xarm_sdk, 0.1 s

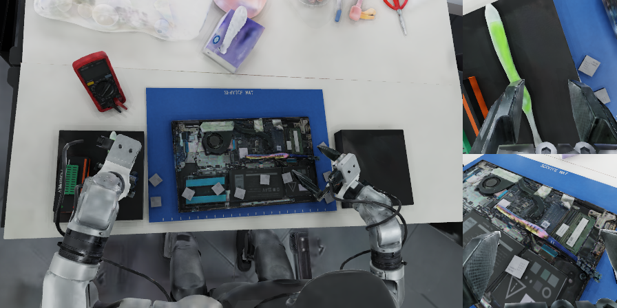R 294 -138 91, 65 61 -45, 65 -75 -8, 86. L 270 273 79, 37 -12 -92, -36 -93 -2, 39. Camera 150 200 858, 20 -20 -96, -3 -98 19
right.set_servo_cartesian([294.0, -138.0, 90.8, -169.7, -62.7, 31.9])
right.set_gripper_position(850)
left.set_servo_cartesian([269.8, 273.0, 79.1, -178.7, -22.7, -21.9])
left.set_gripper_position(385)

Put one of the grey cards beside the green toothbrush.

left.set_servo_cartesian([266.1, 257.8, 76.0, -177.9, -21.7, -33.7])
left.set_gripper_position(398)
